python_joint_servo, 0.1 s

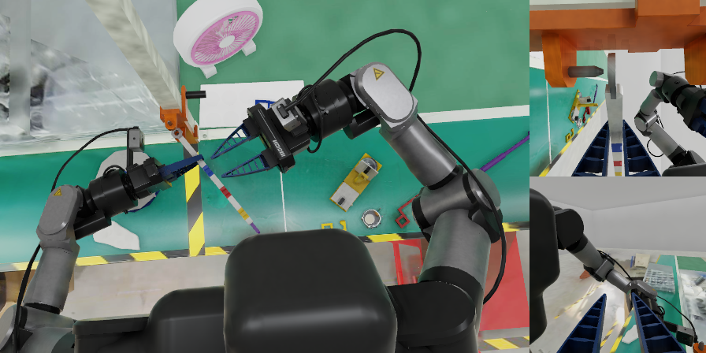R joints -47 -38 29 -92 40 -75 14, 279 60 420, -43 90 5, 90 43 0, 31. L joints -5 46 -18 -83 -34 -63 -65, 336 131 208, 34 -94 -1, 1 -1 100, 14. Camera 129 3 1147, 17 -1 -99, -8 -100 0
right.servo_j([-0.813, -0.669, 0.507, -1.601, 0.705, -1.305, 0.246])
right.gripper.move(0.031)
left.servo_j([-0.080, 0.795, -0.321, -1.456, -0.585, -1.103, -1.133])
left.gripper.move(0.014)

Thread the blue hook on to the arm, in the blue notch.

right.gripper.move(0.032)
left.servo_j([-0.086, 0.788, -0.326, -1.440, -0.587, -1.113, -1.125])
left.gripper.move(0.000)
